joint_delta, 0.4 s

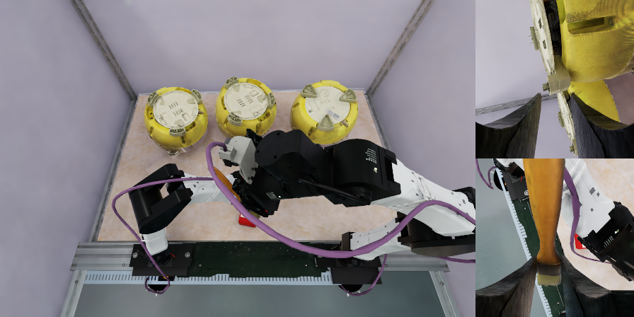R joints 78 83 109 -69 1 10, 67 22 366, 17 72 -67, 93 -33 -13, 24. L joints -63 106 60 33 -61 89, 347 3 213, 99 -1 -12, -12 18 -98, 30. Camera -109 19 852, 50 3 -87, 1 -100 -4

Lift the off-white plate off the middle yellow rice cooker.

R500500499500500500476 L514492493515513493501
